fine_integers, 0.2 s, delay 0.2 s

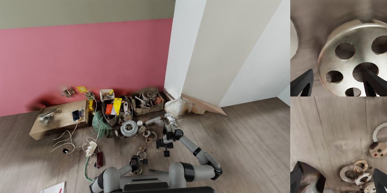R 354 -175 280, -1 1 -100, 3 100 1, 89. L 314 69 38, 1 0 -100, -99 11 -1, 59. Camera -98 11 1354, 71 -5 -71, -7 -100 0
35355,-17521,27976,-467,-31314,-229,8902,31362,6947,3823,-20853,23356,-123,5871

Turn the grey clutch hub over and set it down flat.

35355,-17521,27976,-467,-31314,-229,8902,31438,6869,2699,-20972,23380,-88,5892
